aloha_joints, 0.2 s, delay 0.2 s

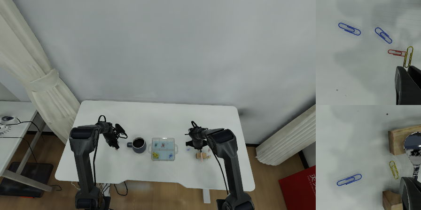R joints 21 137 -70 -25 35 45, 350 -222 41, 1 -24 -97, -3 -97 24, 0. L joints 3 126 -63 2 32 45, 342 316 66, -4 0 -100, -72 -69 3, 7. Camera -84 10 1135, 57 3 -82, 4 -100 -1
[0.049, 2.201, -1.106, 0.039, 0.555, 0.790, 0.07, 0.359, 2.395, -1.222, -0.434, 0.603, 0.784, 0.00]

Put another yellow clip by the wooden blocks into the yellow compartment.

[-0.243, 2.032, -0.788, 0.070, 0.398, 0.134, 0.00, 0.361, 2.456, -1.229, -0.478, 0.532, 0.831, 0.00]
